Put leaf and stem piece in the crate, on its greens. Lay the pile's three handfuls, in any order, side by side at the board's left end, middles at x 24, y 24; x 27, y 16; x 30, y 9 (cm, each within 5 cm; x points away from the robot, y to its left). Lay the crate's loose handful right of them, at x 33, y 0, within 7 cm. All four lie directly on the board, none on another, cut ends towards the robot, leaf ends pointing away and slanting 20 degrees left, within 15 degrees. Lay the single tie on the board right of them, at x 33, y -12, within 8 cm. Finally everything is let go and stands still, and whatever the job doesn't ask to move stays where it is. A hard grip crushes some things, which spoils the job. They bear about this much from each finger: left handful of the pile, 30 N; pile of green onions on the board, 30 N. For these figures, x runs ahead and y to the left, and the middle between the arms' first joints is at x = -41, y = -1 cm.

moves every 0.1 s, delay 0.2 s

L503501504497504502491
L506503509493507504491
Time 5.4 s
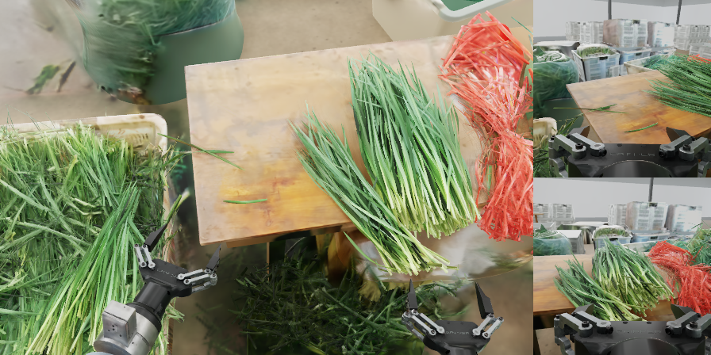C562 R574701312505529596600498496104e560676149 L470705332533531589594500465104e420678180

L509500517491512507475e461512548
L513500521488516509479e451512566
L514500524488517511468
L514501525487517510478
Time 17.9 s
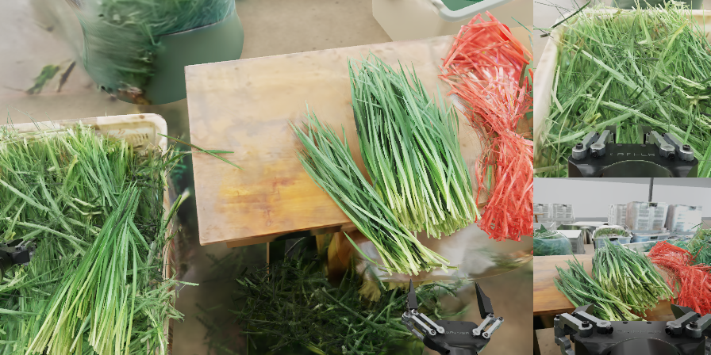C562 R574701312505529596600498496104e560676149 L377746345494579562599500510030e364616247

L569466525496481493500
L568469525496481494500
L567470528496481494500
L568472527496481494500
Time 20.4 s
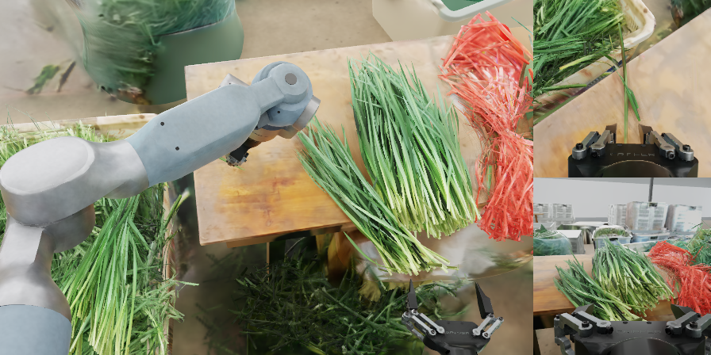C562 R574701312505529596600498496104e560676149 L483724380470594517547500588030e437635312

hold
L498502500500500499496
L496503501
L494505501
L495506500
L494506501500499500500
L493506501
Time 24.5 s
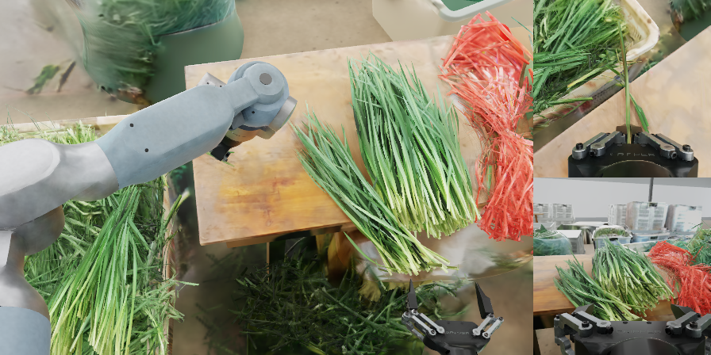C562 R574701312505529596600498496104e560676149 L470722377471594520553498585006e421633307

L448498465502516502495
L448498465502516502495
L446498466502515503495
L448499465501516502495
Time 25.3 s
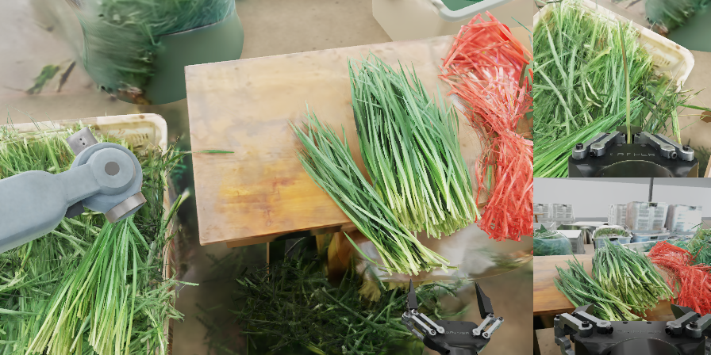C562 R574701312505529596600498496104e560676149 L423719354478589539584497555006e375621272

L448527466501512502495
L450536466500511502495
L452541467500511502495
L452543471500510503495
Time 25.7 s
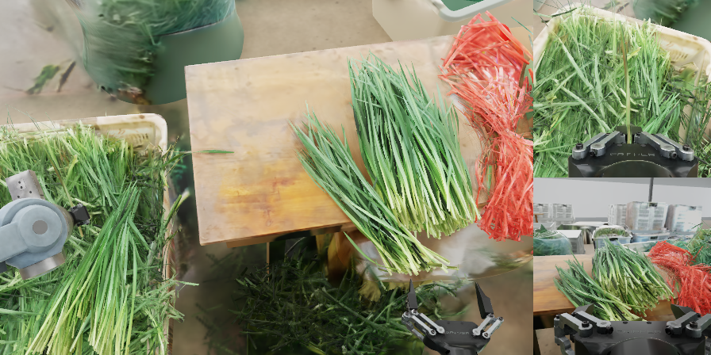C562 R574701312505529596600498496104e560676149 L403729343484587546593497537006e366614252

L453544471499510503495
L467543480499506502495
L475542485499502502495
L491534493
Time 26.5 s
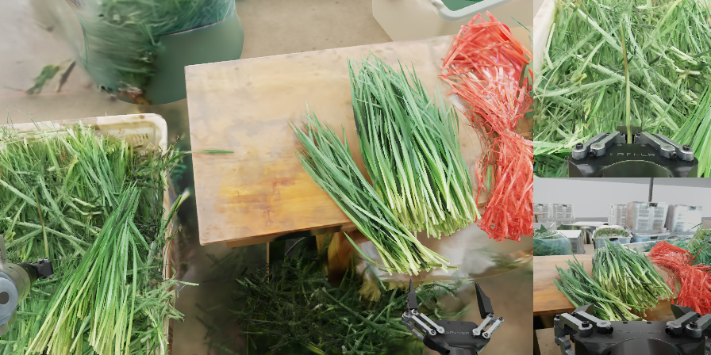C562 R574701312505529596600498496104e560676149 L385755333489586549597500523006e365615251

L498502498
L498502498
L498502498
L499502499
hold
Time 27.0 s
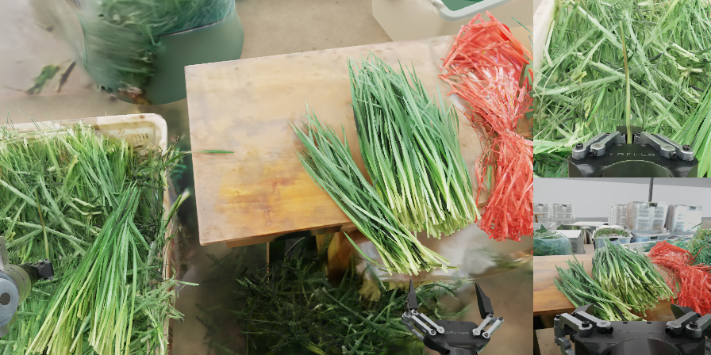C562 R574701312505529596600498496104e560676149 L384755333489586549597500523006e365616252

hold
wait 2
L500500500500500500526
L500499500500500500526
L510488501500499500524
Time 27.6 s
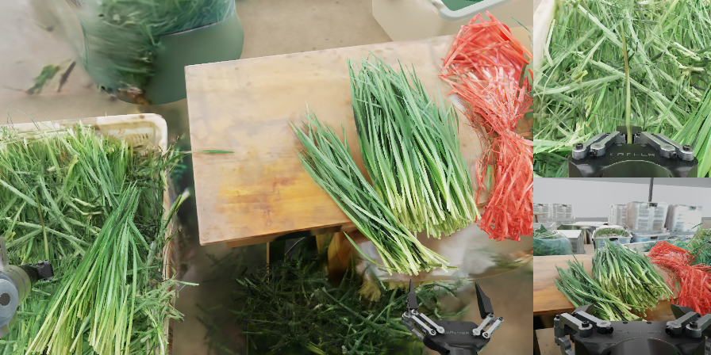C562 R574701312505529596600498496104e560676149 L384756333489587549597500523010e365615252

L520478503500499499510
L538463508500499497511
L545454509500498497508
L551447512501498496507
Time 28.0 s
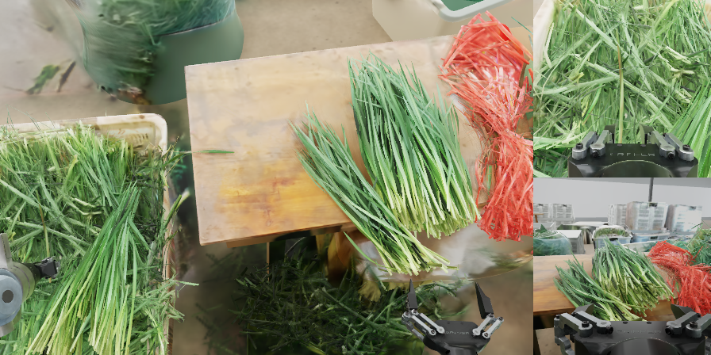C562 R574701312505529596600498496104e560676149 L390748332487587547597500525036e365614250

L551447511501497496500
L551448511501497496500
L553449511500497495500
L557456512500497495500
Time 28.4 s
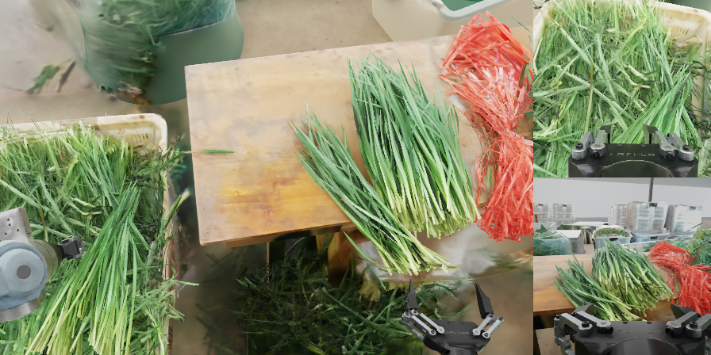C562 R574701312505529596600498496104e560676149 L408729335488588546595496531043e365613249

L562462514501498496500
L566473512501498497500
L567480513501497497500
L568485512500498496500e525530550
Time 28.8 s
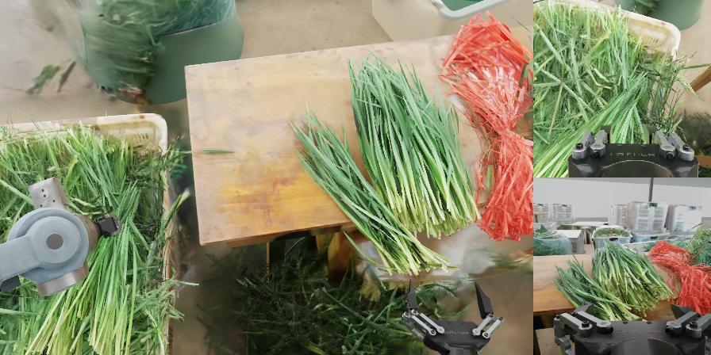C562 R574701312505529596600498496104e560676149 L431715338490589544592492537043e369617259

L567486513500498496500e530532549
L566490511500496496500
L565490511500496497500
L565488512500497497500
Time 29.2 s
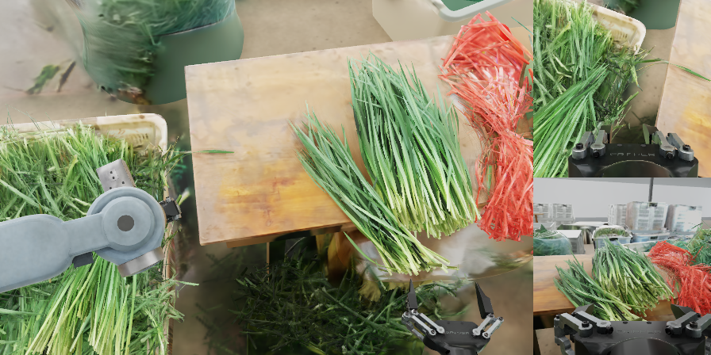C562 R574701312505529596600498496104e560676149 L459710342492590543590488542043e381627279

L565487514500497497500
L564488514500496497500e552495545
L563488513500496496500e554481543
L561487515500497498500
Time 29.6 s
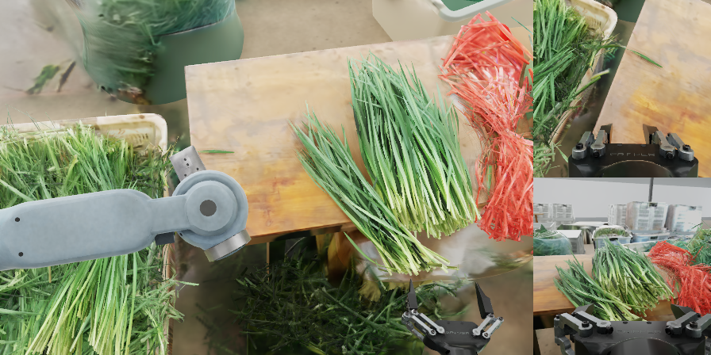C562 R574701312505529596600498496104e560676149 L486706344494591541587485547043e402632298

L562488516500496498500
L563493514500496498500
L562497514500497498500e561492519
L561504513500497498500
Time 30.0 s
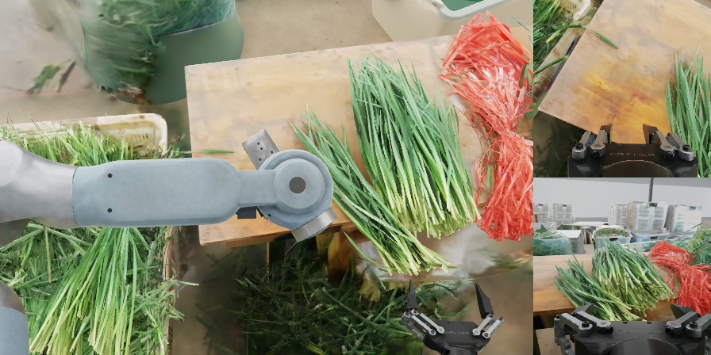C562 R574701312505529596600498496104e560676149 L513703348496592540584481551043e427627310

L561508515501497499500
L554511512500497499500
L548510511
L533507509
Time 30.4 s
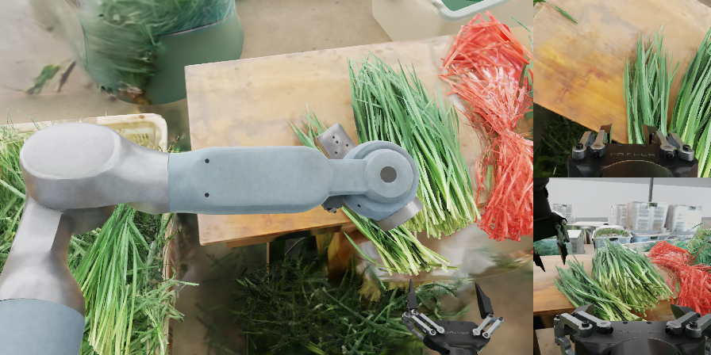C562 R574701312505529596600498496104e560676149 L539705351497592540582479553043e450628314

L523504506
L510502504
L503501501
L500500501
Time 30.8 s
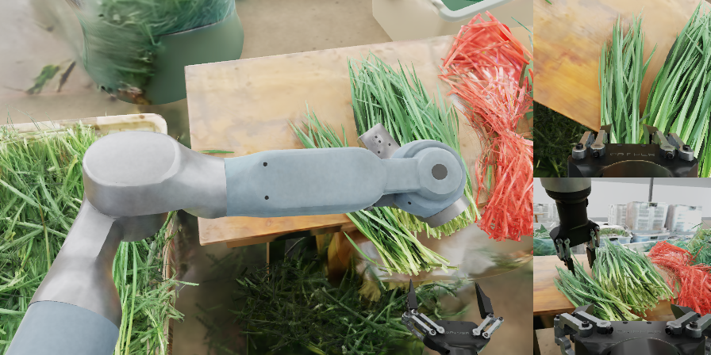C562 R574701312505529596600498496104e560676149 L549708354497592540581479554043e462629313

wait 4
L500502500500499500495
L499506501500499500495
L499506501
L498507501
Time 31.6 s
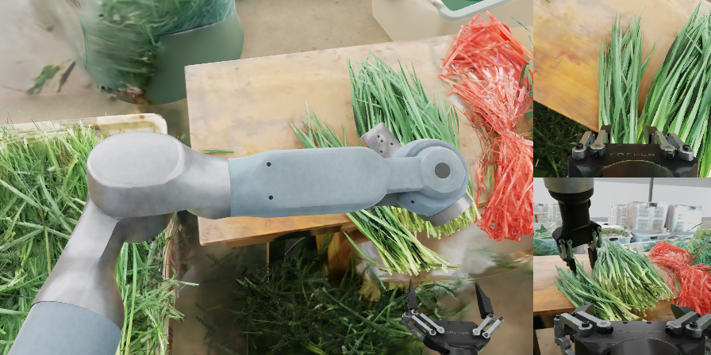C562 R574701312505529596600498496104e560676149 L549708354497592539581479555039e463630313

L499507502
L498507502
L498506502500499500500
L498507502
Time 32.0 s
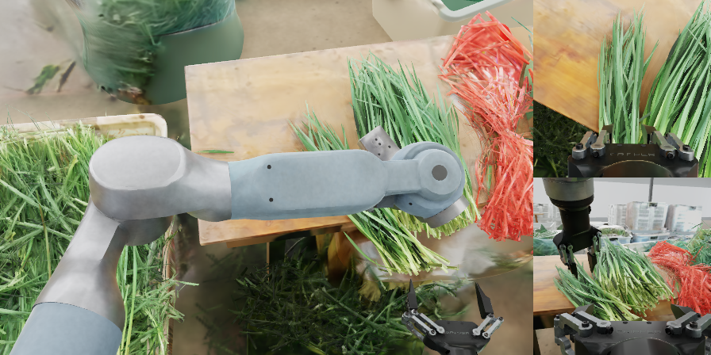C562 R574701312505529596600498496104e560676149 L549711354497592539581479555038e463631313

L499507502
L498507502
L498507502
L498506501
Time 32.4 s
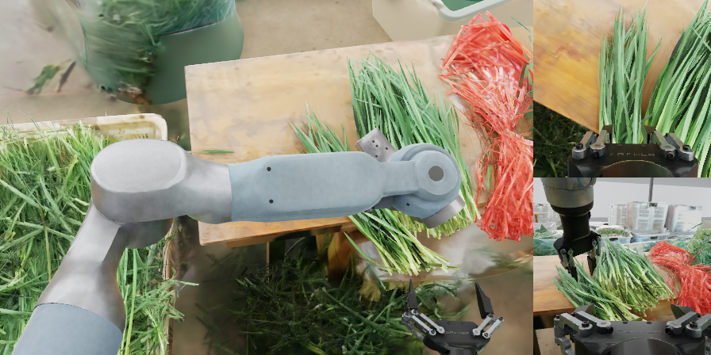C562 R574701312505529596600498496104e560676149 L548713355497592539580479556038e463633312

L498506502
L498507502
L498506502
L498506502
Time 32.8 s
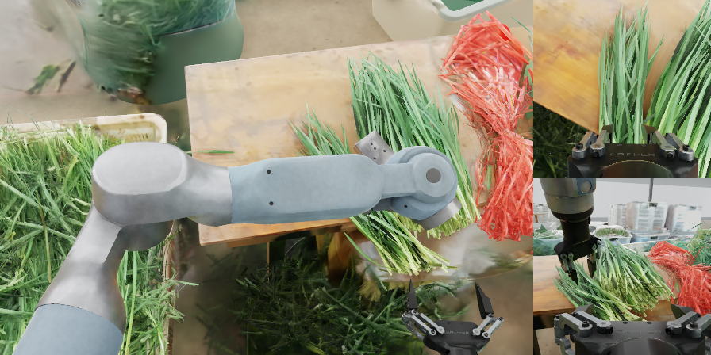C562 R574701312505529596600498496104e560676149 L548716355497592539580479556038e463634312

L498507502
L498507501
L498507501
L498507502
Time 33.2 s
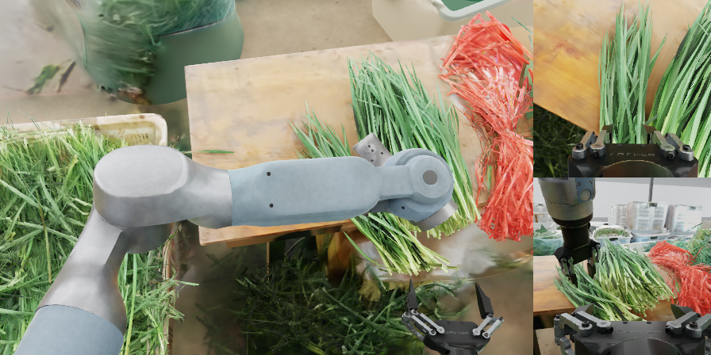C562 R574701312505529596600498496104e560676149 L548718356497592539580479556038e463635312

L498506502
L498506502
L498507502
L498506502
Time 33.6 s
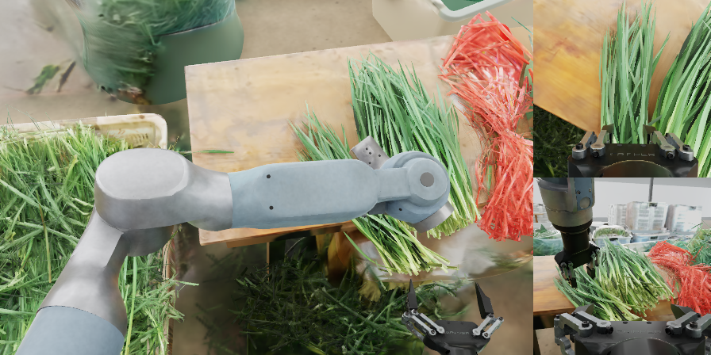C562 R574701312505529596600498496104e560676149 L547720356497592539580479556038e462636311

L498506502
L498507502
L498507501
L498506501
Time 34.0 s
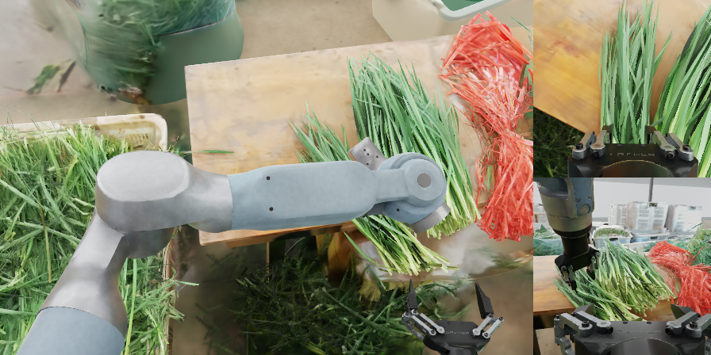C562 R574701312505529596600498496104e560676149 L547723357497592539580479556038e462638311

L499507502
L499506502
L499503501500500501475
L499500501501500500475
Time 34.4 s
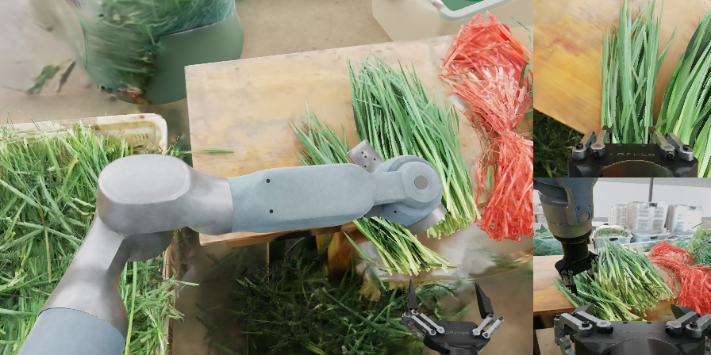C562 R574701312505529596600498496104e560676149 L547725357497592539580479556038e462639311

L500500501501500500483
L500500500500500500490
L500500500500500500492
L500499500500500500492
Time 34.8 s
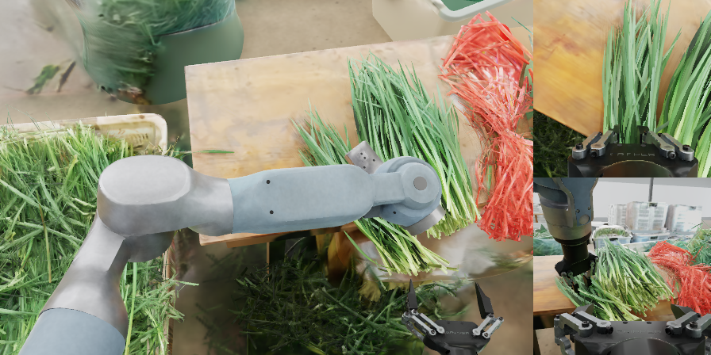C562 R574701312505529596600498496104e560676149 L546725357496592539580479556023e462638311

L500499500500500500492
L493487503500500500505
L486475506
L468473517501504500500
L454479523501509499500
L442490526500510499500
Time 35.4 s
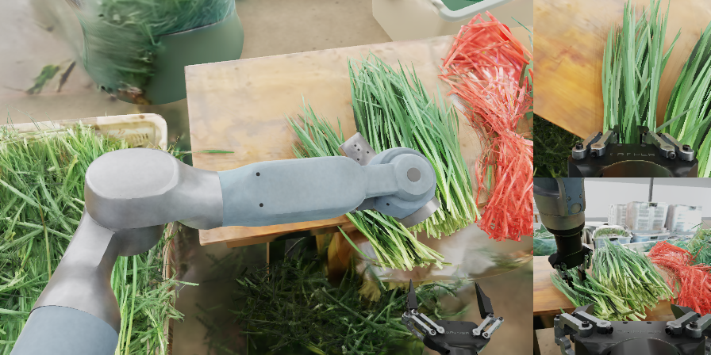C562 R574701312505529596600498496104e560676149 L540719360497592539582480554023e454636312

L443494525500511499500
L444496525500511500500
L443496526501511500500e447502485
L443496526501510499500e450505482
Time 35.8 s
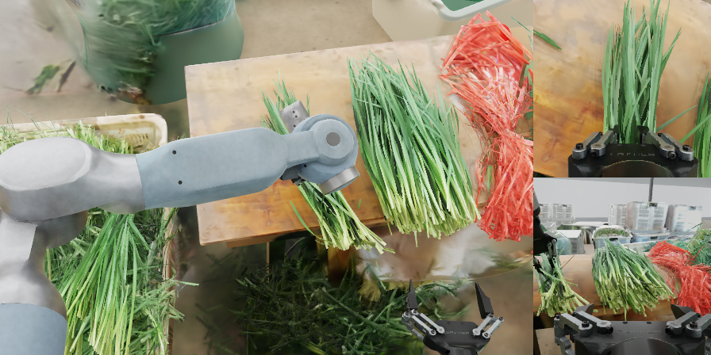C562 R574701312505529596600498496104e560676149 L516717372503592539589480540023e431632311

L443499524500510499500
L443498525500510499500
L441497527500510500500
L446499526501508500500e473500484
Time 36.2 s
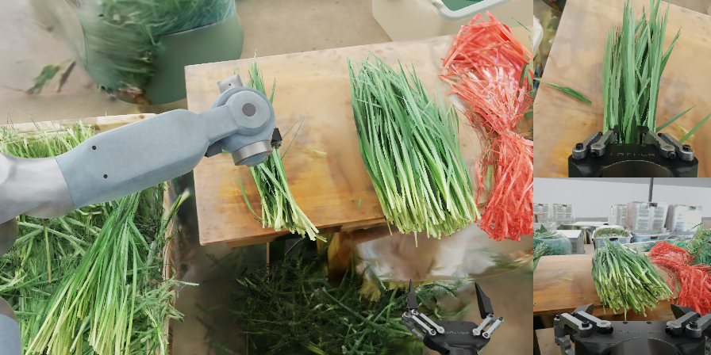C562 R574701312505529596600498496104e560676149 L493717382510592538595479525023e412632305

L454502522501507500500e481503487
L470511514500504499500
L479515510
L489517505
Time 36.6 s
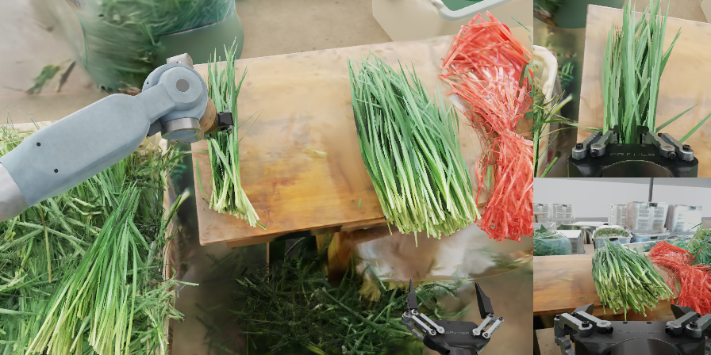C562 R574701312505529596600498496104e560676149 L475718391514592537597480514023e403631300

L491518503
L496510502
L499504500
hold
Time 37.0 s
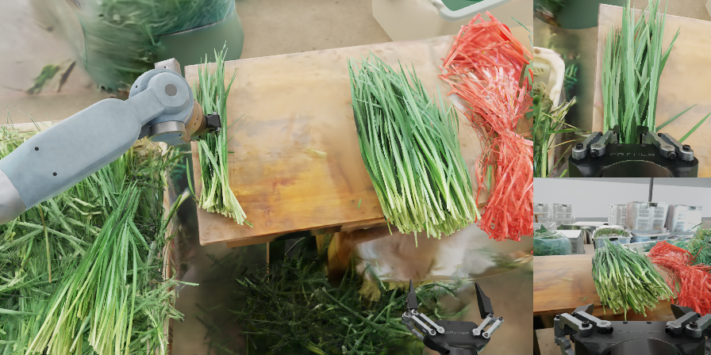C562 R574701312505529596600498496104e560676149 L471725393514592537597479514023e402633299

hold
R497498513496499500484 L500500501500500500522
R493496526492497500484 L500499501500500500522
R489486546489495500460e538535563 L501485497500500500516
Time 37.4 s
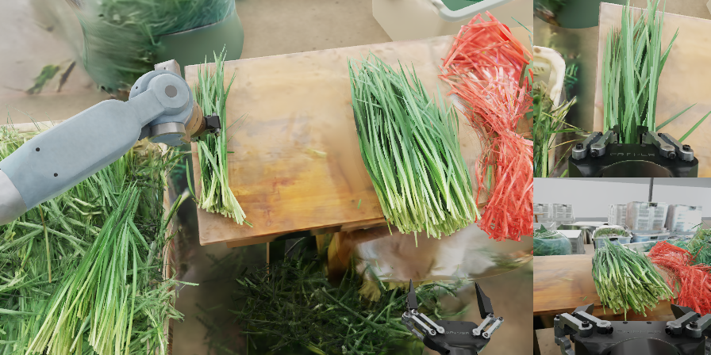C562 R574703313504533594600498496100e565679155 L471725393514592537597479514028e402633299

R486486558486494499468e608514592 L501471494500500500505
R486483565488494498467 L491468479503503501510
R486495564485493496483e638444631 L479475464505505503509
R488501568485494495491e597439634 L467492452505507504517
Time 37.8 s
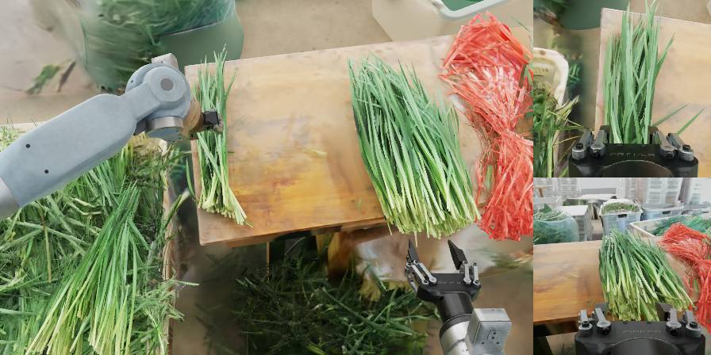C562 R568698332497547588600501503057e589682182 L470716390514591539597480513047e397630295

R495502573485496494500e561438629 L467503447506508504513
R499501575487497495500e530443613 L463510443506508505520
R497502573490497496500e509448596 L466509443506508504514
R497510560495499497500 L466508444506507504519
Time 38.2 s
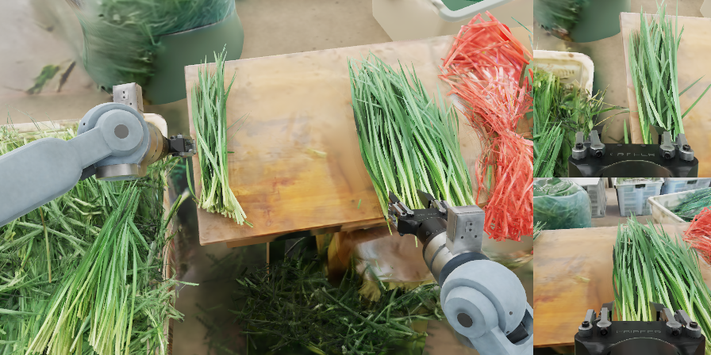C562 R561700358490564576599502511049e618666222 L453715372511588547599486502067e380624278

R497518548 L465508443505507505513
R497522530 L465511443505508505520
R499517520e496487521 L465514445506508504514
R501508510e504480515 L465523445504506503515
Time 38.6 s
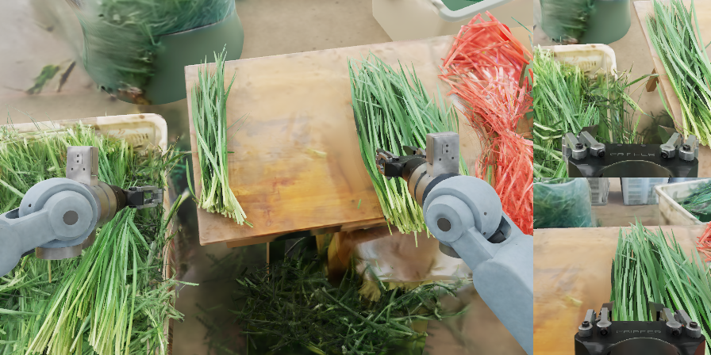C562 R559705377490568573599500513049e617656245 L436717352511583555599494490089e368617257

R503501504 L466530446503504503508
R503499501 L468538450501502503505
Re505485506 L469544452499501502500
Re507481507 L472542461499501501500
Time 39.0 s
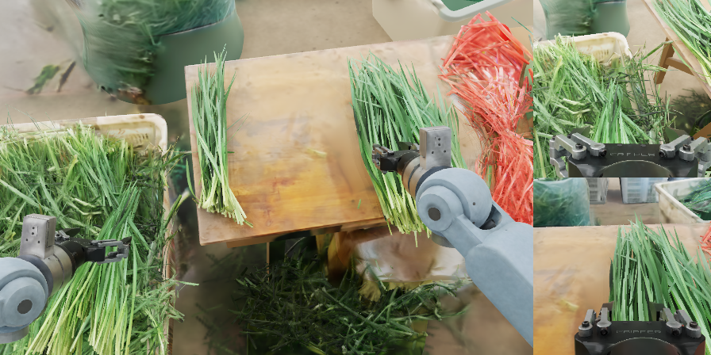C562 R559707380491568573599500512049e617652249 L422727333512579561599499483103e363609242

R503498502 L473540466499501501500
L481529477
Re505483507 L486521483499500501500
R499502499e505483506 L494509493
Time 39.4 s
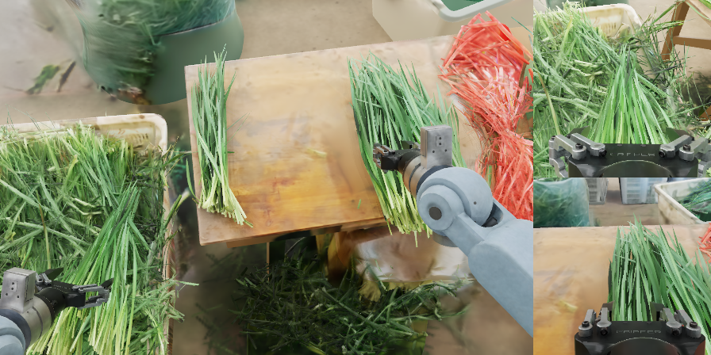C562 R559707380491568573599500512049e619648251 L413741321512579560598499481103e363607242

R503498501 L498505496
hold
hold
hold
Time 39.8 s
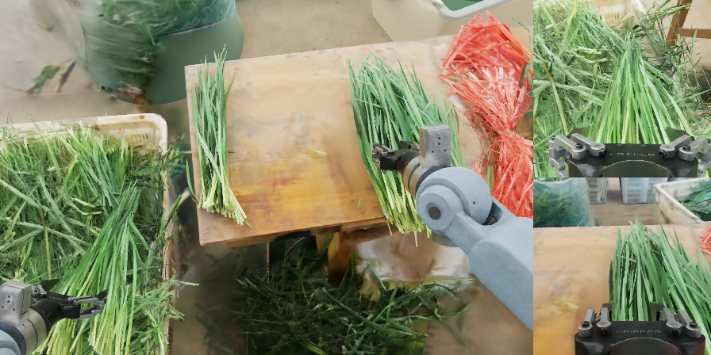C562 R559707380491568573599500512049e619646252 L411743319512579560598500481103e363608243

hold
hold
hold
hold
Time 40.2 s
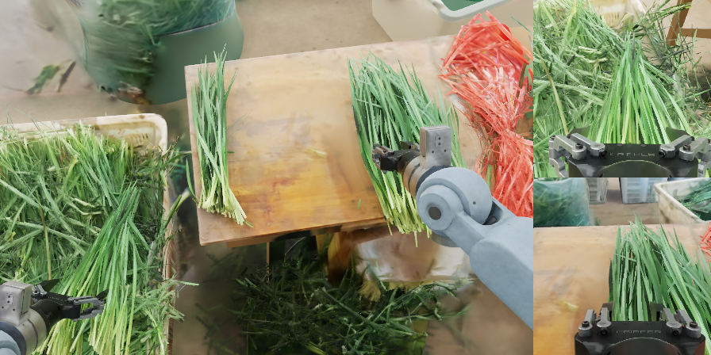C562 R559707380491568573599500512049e619645252 L411744319512579560598500481103e363608243

hold
R501506507
R502513514
R501521513
R501525508e493499510
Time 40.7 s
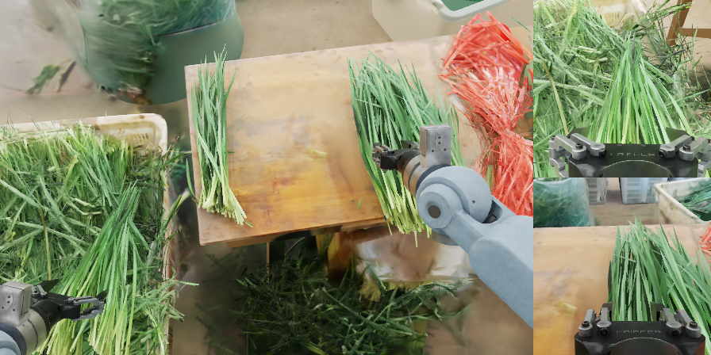C562 R559709383491568573599500512049e619645253 L411744319512579560598500481103e363608243

R500524504e495497508
R501519504
R500508503500500500470
R499503500499500500470
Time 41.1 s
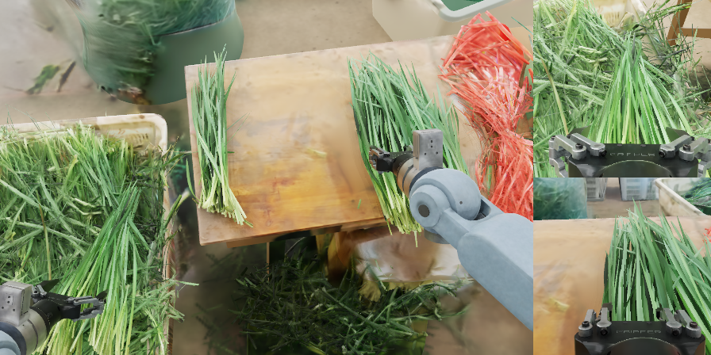C562 R560717385491568573599500512049e616645256 L411744319512579560598500481103e363608243

R499502499499500500479
R499502499500500500492
R499501500500500500494
R499501500500500500494e500496502
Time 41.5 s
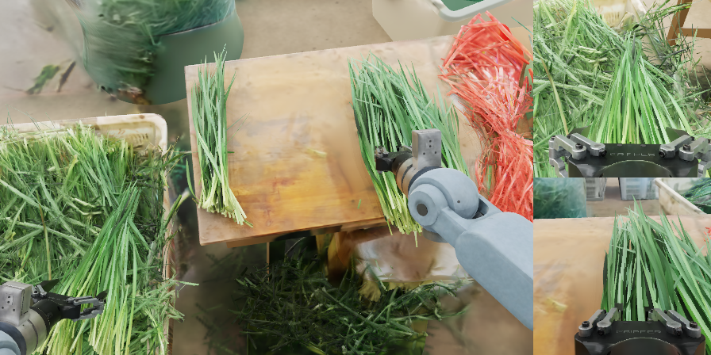C562 R560718385491568573599500512025e616645257 L411744319512579560598500481103e363608243

R499501500500500500494e500496502
R500501500500499500504
R500500500
R494488500
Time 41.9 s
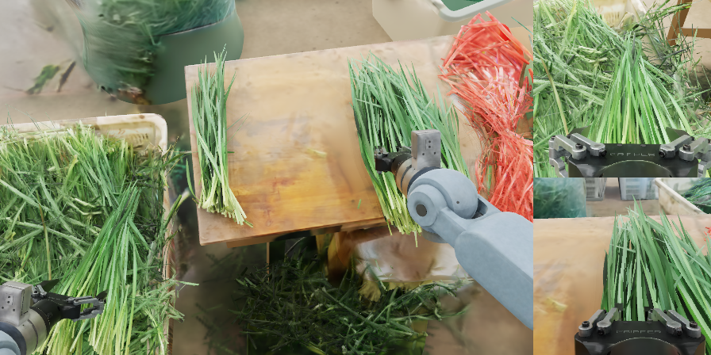C562 R559718386491568573599500512025e616644257 L411744319512579560598500481103e363608243

R487476500
R464472504
R446475508502498500500
R431486506501497501500
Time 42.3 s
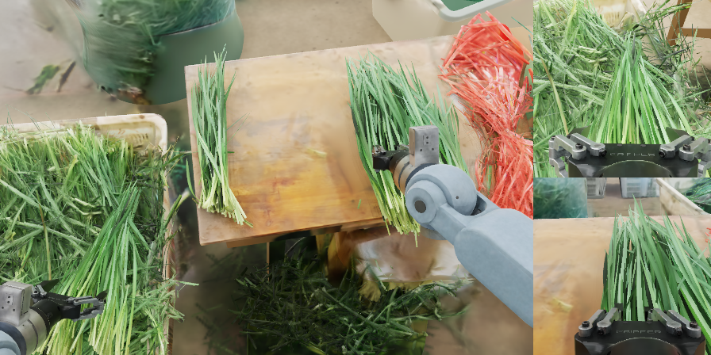C562 R555713386493569572599499511025e613644260 L411744319512579560598500481103e363608243

R436492507501498501500
R438495507501498500500e463503528
R439497507e461501527
R439496508501498500500
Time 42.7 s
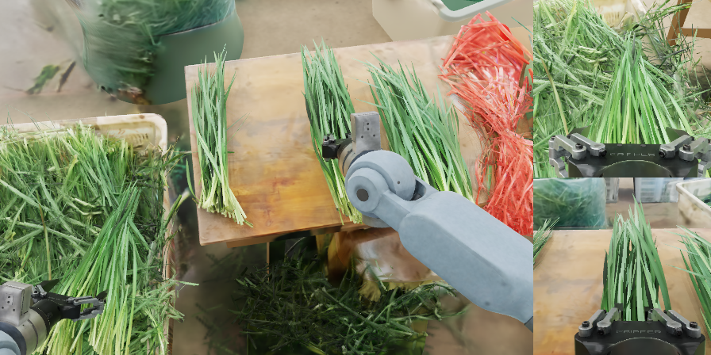C562 R528710388489569572599500515025e600647271 L411744319512579560598500481103e363608243

R439496508
R451499508501499500500
R458502507
R475509507
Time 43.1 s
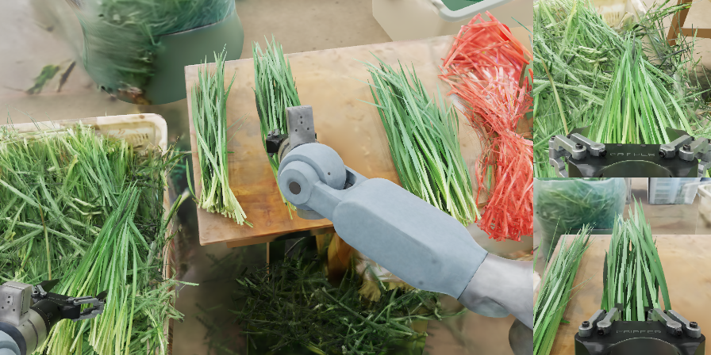C562 R502710390487569572598500518025e585649279 L411744319512579560598500481103e363608243

R483515504
R492519502
R495517502e492499503
R498509502e497496503
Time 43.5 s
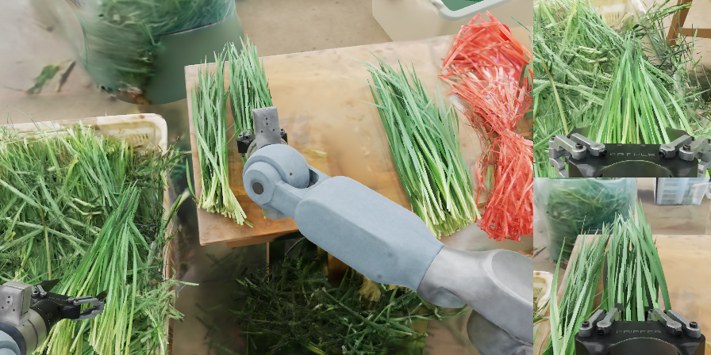C562 R494716391487568572598500518025e575650282 L411744319512579560598500481103e363608243

R500500503
hold
hold
hold
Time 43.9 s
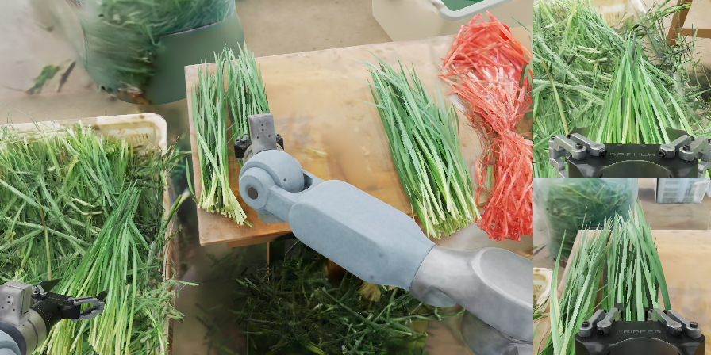C562 R493718392487568572598500517025e574650283 L411744319512579560598500481103e363608243

hold
hold
R501499501500499500522
R501499501500499500522
R502486497500500500516
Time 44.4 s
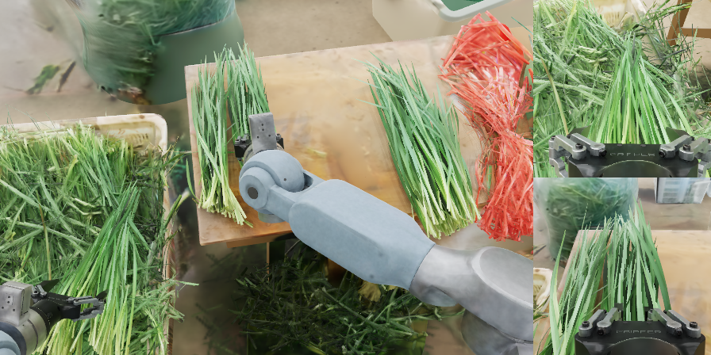C562 R493718392487568572598500518029e574649283 L411744319512579560598500481103e363608243

R500473493500500500505
R514462491500499500506
R529462488499499500506
R550476490499501500513
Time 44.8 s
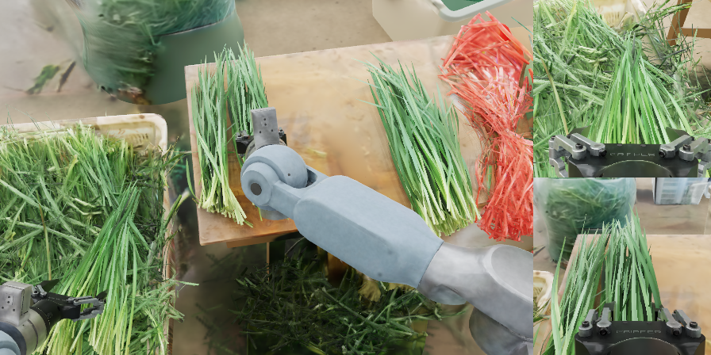C562 R496710390487569572598500518047e580647282 L411744319512579560598500481103e363608243

R554488490499500501510
R559496490498500500515e549483480
R560494491498500500510e546480479
R559493492498500500515
